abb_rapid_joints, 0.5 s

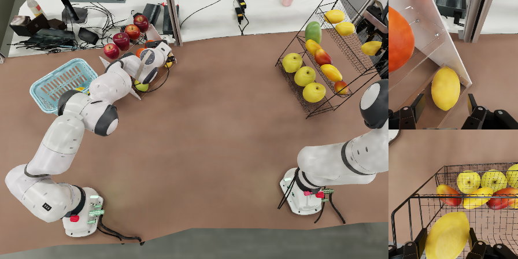R joints -18 -5 -10 -101 -7 93 -128, 447 -799 437, -10 -8 -99, 97 20 -11, 62. L joints -41 62 14 -69 7 167 -42, 779 88 81, 60 -16 -78, -7 -99 15, 68. Camera -160 -21 1158, 40 -2 -92, -9 -100 -2
T_ROB_R: MoveAbsJ [-18.2,-5.1,-9.8,-101.1,-6.6,92.8,-128.4], vmax, fine, tool0;
T_ROB_R: g_MoveTo 61.9;
T_ROB_L: MoveAbsJ [-40.7,62.3,13.7,-69.0,7.0,166.8,-41.8], vmax, fine, tool0;
T_ROB_L: g_MoveTo 68.4;

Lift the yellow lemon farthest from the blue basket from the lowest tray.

T_ROB_R: MoveAbsJ [-18.3,-5.8,-9.7,-105.6,-6.8,96.7,-127.9], vmax, fine, tool0;
T_ROB_R: g_MoveTo 21.8;
T_ROB_L: MoveAbsJ [-39.1,68.2,12.9,-60.8,6.4,164.6,-41.3], vmax, fine, tool0;
